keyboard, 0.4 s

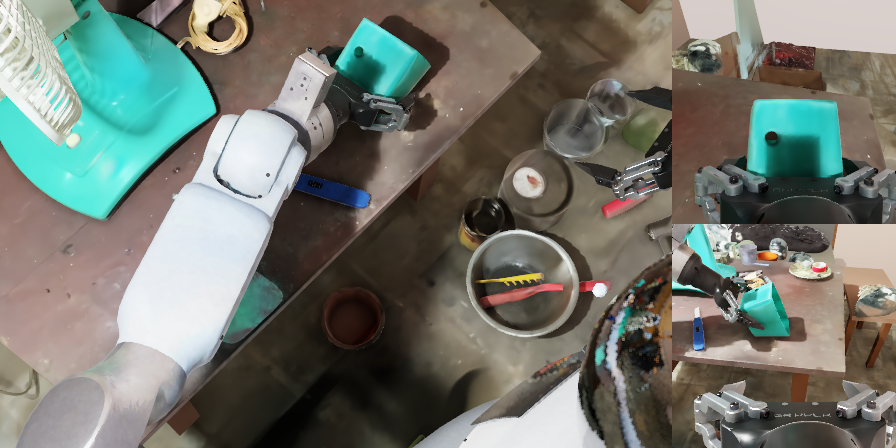R 295 1085 502, -64 58 50, 61 -3 80, 103. L 55 1179 622, 47 60 65, 81 0 -58, 103. Camera 1218, 0 94 34, 100 0 0

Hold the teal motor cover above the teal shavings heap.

L> d3 f3 w4
